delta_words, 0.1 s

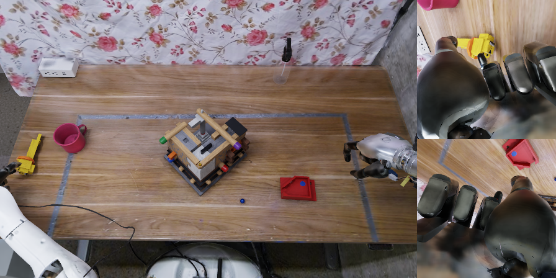R 378 770 350, -26 97 -2, 9 0 -100, 27, tips 1 -153 238, 3 -188 239, 9 -150 145, 31 -152 139, 49 -153 126. L -622 942 418, 43 48 77, -64 76 -12, 45, tips -36 144 228, -35 200 226, -17 159 128, 3 163 122, 21 171 111. Camera 1041, 0 87 49, 100 0 0

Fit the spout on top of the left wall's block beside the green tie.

R right 0 tipaway 0 open 3t500499500i500501500m500500500 L left 28 down 12 tipaway 1 ccw 3 tipright 2 open 3t500501500i500499500
